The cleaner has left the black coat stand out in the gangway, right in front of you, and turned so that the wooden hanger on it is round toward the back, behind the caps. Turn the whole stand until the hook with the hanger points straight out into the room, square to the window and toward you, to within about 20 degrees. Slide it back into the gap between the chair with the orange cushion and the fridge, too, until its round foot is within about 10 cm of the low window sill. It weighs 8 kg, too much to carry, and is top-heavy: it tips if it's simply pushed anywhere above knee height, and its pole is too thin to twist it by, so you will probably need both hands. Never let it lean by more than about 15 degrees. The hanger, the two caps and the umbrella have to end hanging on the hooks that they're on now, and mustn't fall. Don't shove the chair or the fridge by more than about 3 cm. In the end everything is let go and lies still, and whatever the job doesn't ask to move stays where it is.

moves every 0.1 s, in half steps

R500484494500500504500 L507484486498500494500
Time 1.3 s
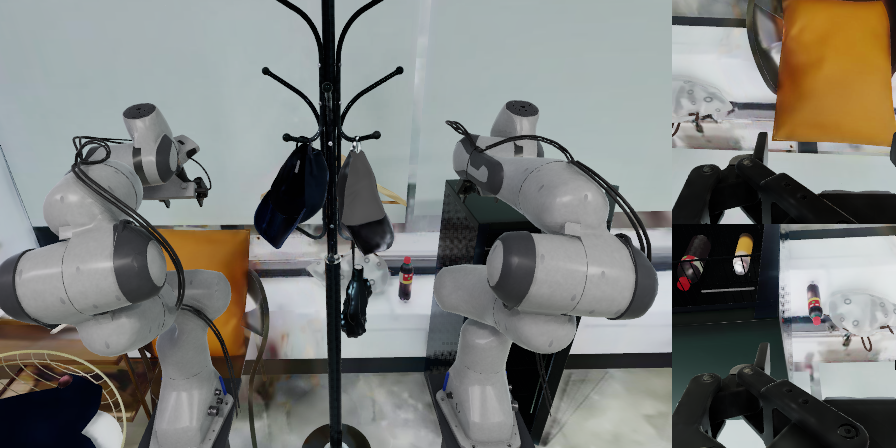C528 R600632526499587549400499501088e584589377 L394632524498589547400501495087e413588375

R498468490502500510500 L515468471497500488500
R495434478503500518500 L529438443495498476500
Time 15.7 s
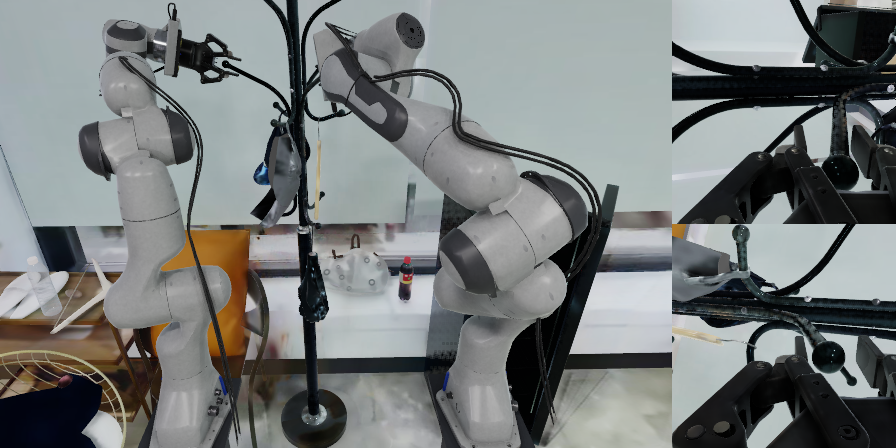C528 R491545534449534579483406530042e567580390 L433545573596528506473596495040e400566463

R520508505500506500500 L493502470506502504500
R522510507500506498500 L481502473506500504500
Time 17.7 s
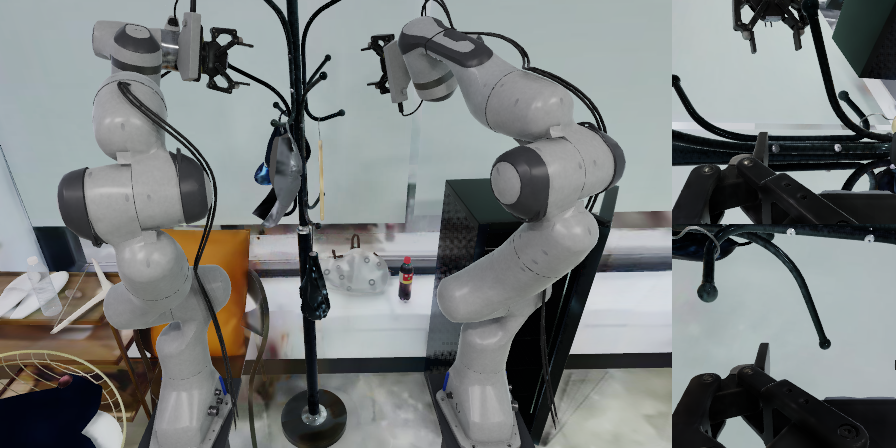C528 R519545569427518566480402504088e591564418 L453540536586523546485597479087e427572400

R447490701534456499500 L629524426487436479500
R433488699534456499500 L628520444487436479500
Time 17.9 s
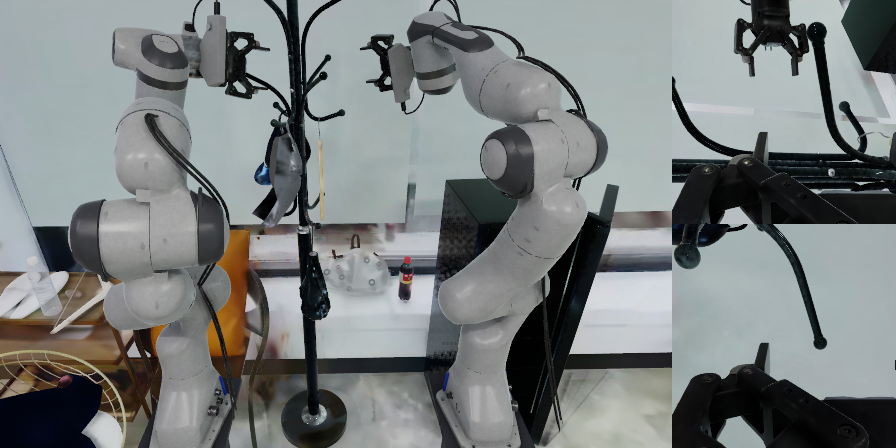C528 R519546582421514559480402496088e590562432 L464542530579522557492596474087e435581388

R421490700534458499500 L628514458489438478500
R402492692532460499500 L627510480489442478500
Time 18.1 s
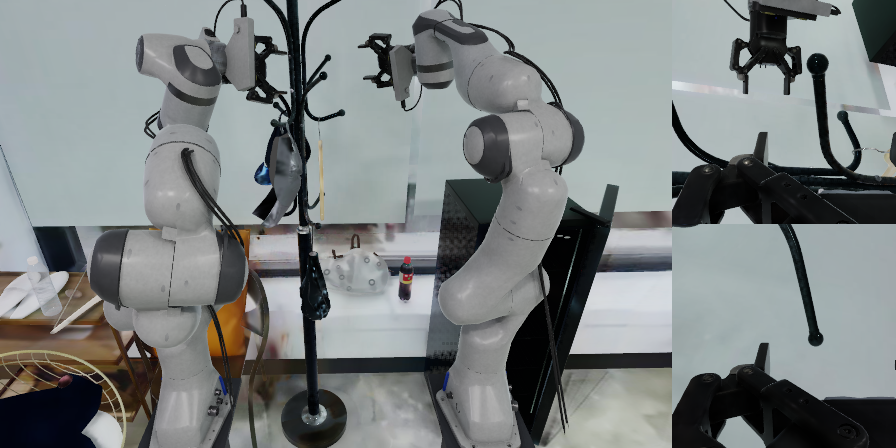C528 R516545594415510552481403488088e586562446 L475544526571522567498596471087e443591381

R386496687532464499500 L628508498491446478500
R379498659528470499500 L609504521493456480500
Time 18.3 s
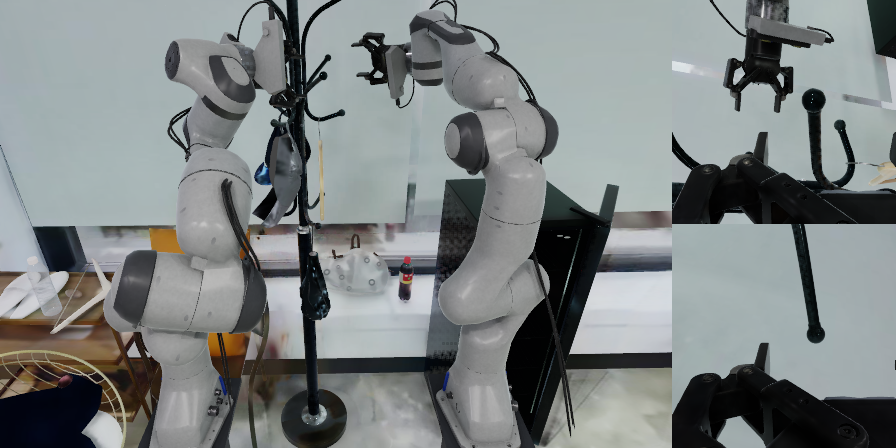C528 R511545606411508546482403481088e581564461 L486546525563521575505595469087e450599379

R378500634526474501500 L594498536495464482500
R394500597520480501500 L568486543497474484500
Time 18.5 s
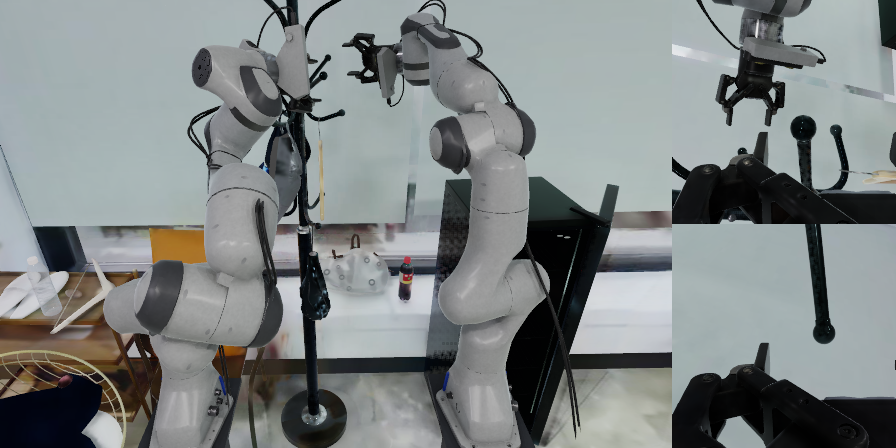C528 R504546614409506542483404477088e577569472 L493548526556522580509594468087e456604379

R411496568518484501500 L552476542499482486500
R436494543514488501500 L531470531499490488500
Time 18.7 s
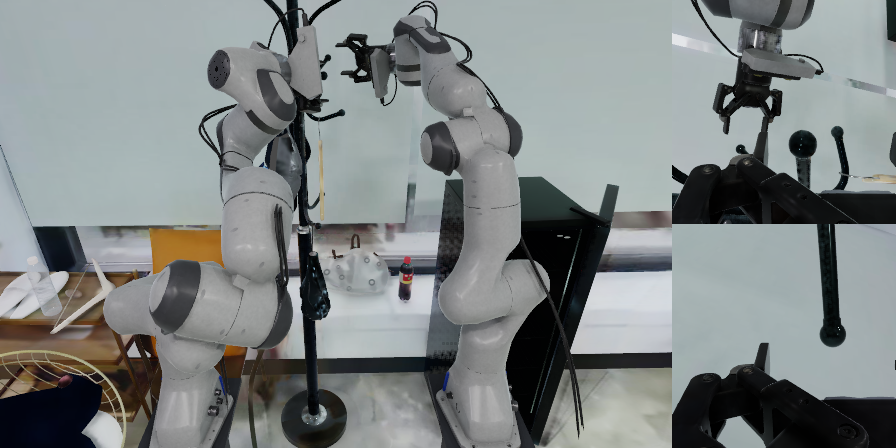C528 R499546619408506540483405474088e574573479 L496549529553522582511594468087e459606381

R453492526510490502500 L521470521501494488500
R465496516508492504500 L515470513501498488500
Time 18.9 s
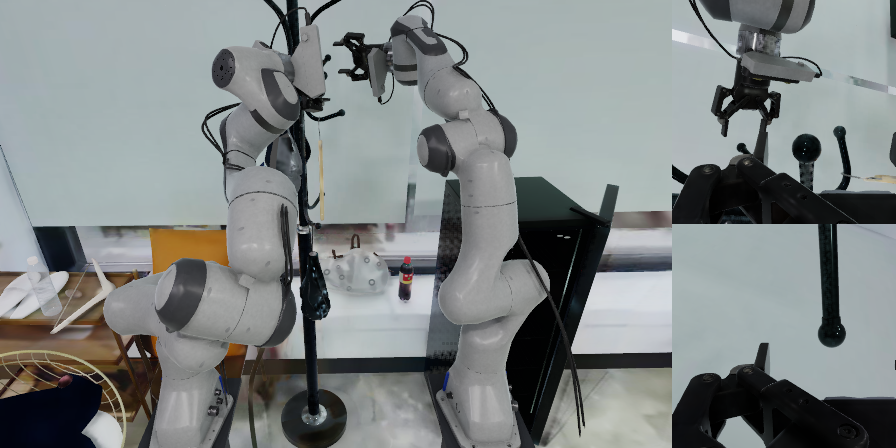C528 R498545620408505539483406472088e573575482 L496548530552521583511594468087e460606382

R470500509504492504500 L514472509501500488500
R472504507504494504500 L514474509501500488500
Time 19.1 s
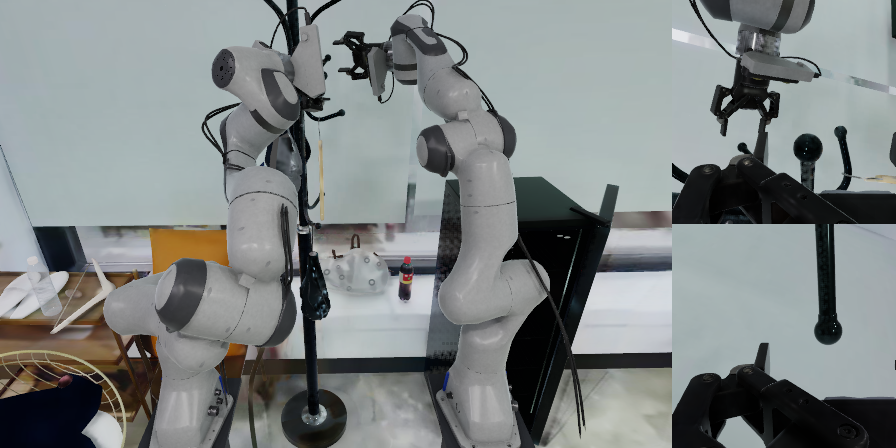C528 R498544621408505539483406471088e573575482 L496548530552521583512594469087e460606382

R472508507502494504500 L514474509502500490500
R474510507502494502500 L514478509500500492500
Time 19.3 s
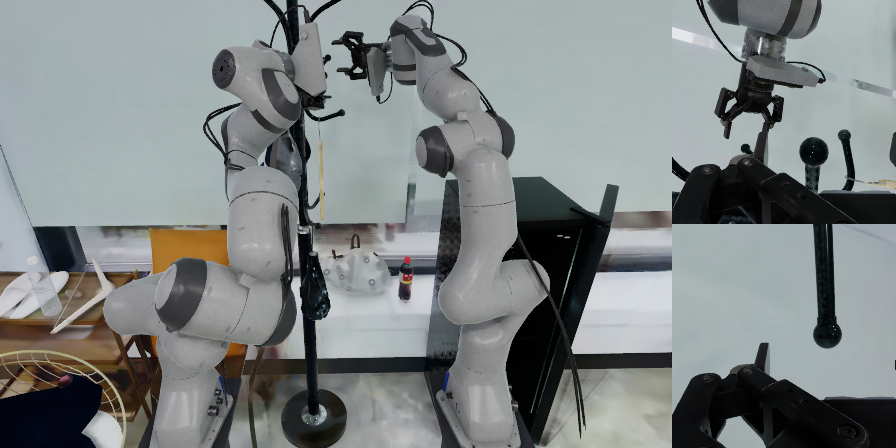C528 R496545621407504538484406471088e573576483 L497547530552519583514594469087e460606382

R480508507 L510484510
R490502504 L506490508
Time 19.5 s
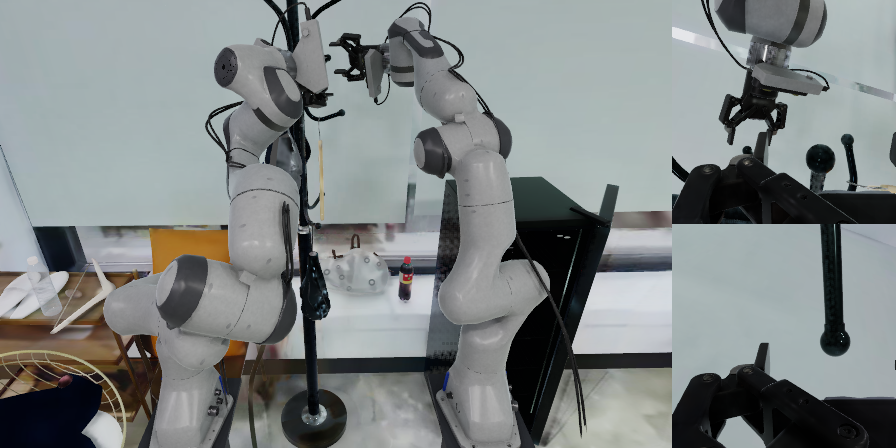C528 R494546622407504536485406471088e572577485 L498545531553519583516594469087e460605383

L502496506
R502496498
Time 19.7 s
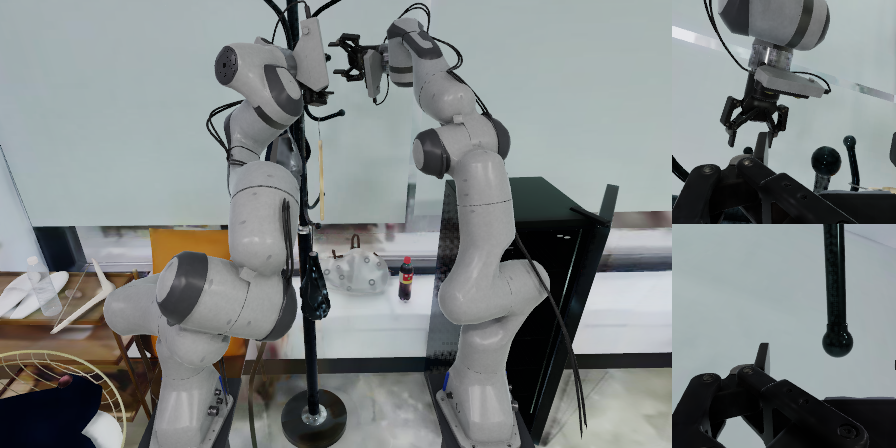C528 R494546622407503536485406470088e572578486 L498545531553519583516594469087e460604384

R504496496
R502500496
